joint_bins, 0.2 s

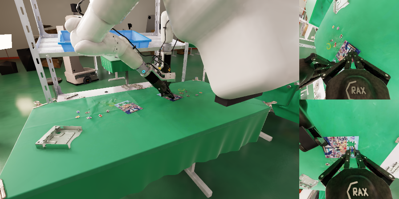R joints 114 -80 -94 45 -90 -79 21, 455 -156 17, 0 1 -100, 98 21 0, 12. L joints -90 72 82 -70 81 47 13, 351 -149 15, -3 -71 -71, -69 52 -50, 0. Camera -345 385 381, 81 -43 -40, -47 -88 0

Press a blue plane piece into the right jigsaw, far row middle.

130 127 121 128 133 131 128 0 126 128 132 128 125 125 129 0
